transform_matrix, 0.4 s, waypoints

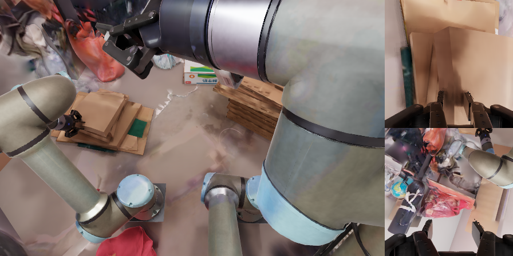R 85 127 1027, 57 76 -30, -81 46 -35, 60. L 376 594 206, 42 -12 -90, 87 -22 43, 30. Camera -181 31 1202, 49 -1 -87, 1 -100 1
right matrix: 0.127 -0.813 0.568 0.085 -0.447 0.464 0.765 0.127 -0.885 -0.351 -0.305 1.027; gripper: 0.060
left matrix: 0.248 0.875 0.417 0.376 0.969 -0.215 -0.124 0.594 -0.019 0.434 -0.901 0.206; gripper: 0.030

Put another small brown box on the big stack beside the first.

right matrix: 0.125 -0.813 0.568 0.085 -0.447 0.465 0.764 0.127 -0.886 -0.349 -0.306 1.027
left matrix: 0.249 0.870 0.425 0.365 0.968 -0.213 -0.131 0.598 -0.023 0.444 -0.896 0.206; gripper: 0.000
